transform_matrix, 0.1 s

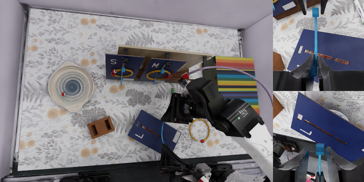R 282 -4 159, 2 37 -93, -12 -92 -37, 26. L 175 5 164, 96 -2 -29, -13 -92 -37, 4. Camera 315 218 702, 12 -19 -97, -1 -98 19
right matrix: 0.993 -0.119 0.017 0.282 -0.117 -0.921 0.371 -0.004 -0.028 -0.370 -0.928 0.159; gripper: 0.026
left matrix: 0.261 -0.131 0.956 0.175 -0.395 -0.918 -0.018 0.005 0.881 -0.373 -0.292 0.164; gripper: 0.004

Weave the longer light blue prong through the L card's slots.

right matrix: 0.992 -0.123 0.009 0.280 -0.117 -0.923 0.366 -0.005 -0.037 -0.364 -0.931 0.157
left gripper: 0.000
